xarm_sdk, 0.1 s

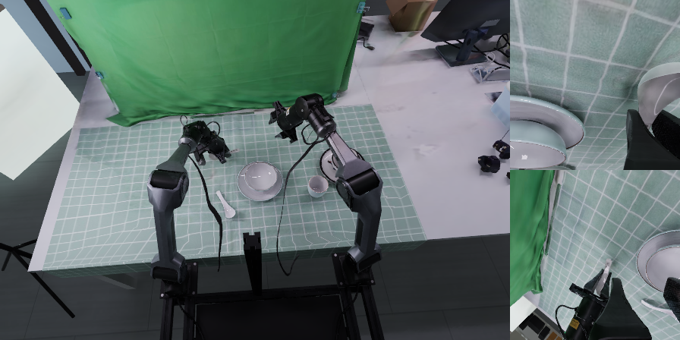R 431 -65 231, 33 37 -87, -80 -38 -46, 45. L 458 126 57, 16 -39 -91, 96 28 5, 17. Camera -194 25 1022, 51 -1 -86, -6 -100 -2
right.set_servo_cartesian([430.8, -64.9, 230.7, -151.9, 9.8, -59.7])
right.set_gripper_position(386)
left.set_servo_cartesian([458.1, 125.8, 57.2, 176.7, 24.7, 104.7])
left.set_gripper_position(146)

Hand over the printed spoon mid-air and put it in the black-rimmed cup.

right.set_servo_cartesian([430.7, -65.0, 230.7, -151.9, 9.9, -59.7])
right.set_gripper_position(381)
left.set_servo_cartesian([447.1, 76.8, 103.4, 167.7, 32.7, 100.3])
left.set_gripper_position(110)
